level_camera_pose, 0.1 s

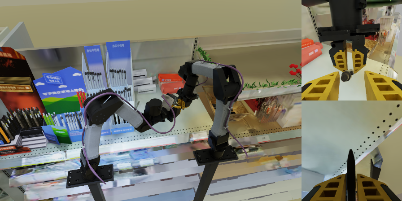R 176 746 809, -23 95 -23, 68 -1 -74, 10. L 135 703 766, 74 12 67, 67 2 -74, 29. Camera 1004, 0 66 76, 100 0 0
R544686452477595477568499426010 L534676441574512567567502426029

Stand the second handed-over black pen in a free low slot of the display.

R544687452477595477568499426005 L535674444573516567567500426020
